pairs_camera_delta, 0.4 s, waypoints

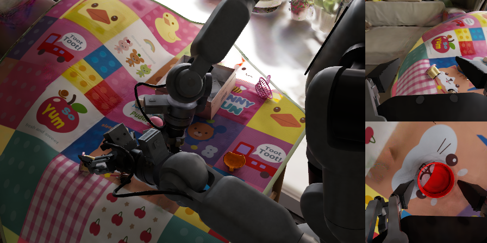R -43 130 1273, -17 75 64, -13 -66 74, 80. L -211 56 1109, -74 -20 65, 64 -52 57, 98. Camera 959, 0 -75 -66

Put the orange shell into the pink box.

R: position x=+1 y=-6 z=-5 grip=+3
